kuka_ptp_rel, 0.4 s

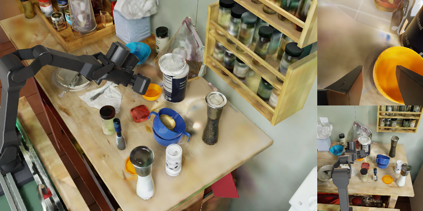R joints 5 112 70 -1 0 -14, 516 41 59, 74 6 -68, 24 -96 18, 32. Camera 50 -813 1001, 36 57 -74, 84 -54 0

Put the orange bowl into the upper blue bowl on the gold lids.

PTP_REL {A1 -0.03, A2 5.11, A3 1.02, A4 4.18, A5 -0.17, A6 -0.25}
GRIP(20.7)
